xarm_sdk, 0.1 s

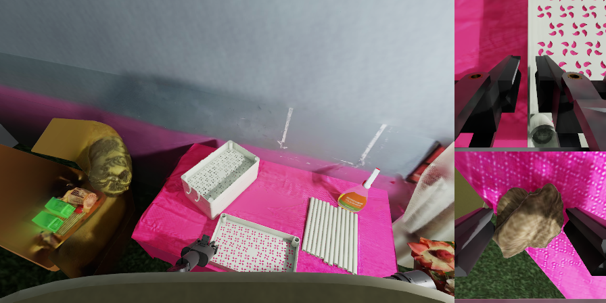R 245 -411 11, 0 0 -100, 58 -81 0, 63. L 478 75 41, 54 -19 -82, -33 -94 0, 14. Base. Camera 118 1 977, 70 0 -72, 0 -100 0
right.set_servo_cartesian([244.5, -411.1, 11.3, -180.0, 0.0, 35.7])
right.set_gripper_position(695)
left.set_servo_cartesian([478.3, 75.0, 40.7, -179.7, -34.8, -19.6])
left.set_gripper_position(157)
base.move(0.0, 0.0, 0.0)

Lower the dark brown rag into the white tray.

right.set_servo_cartesian([244.8, -411.6, 11.3, -180.0, 0.0, 35.8])
right.set_gripper_position(595)
left.set_servo_cartesian([478.2, 74.9, 41.0, -179.7, -34.9, -19.6])
left.set_gripper_position(76)
base.move(-0.1, -0.2, 0.0)
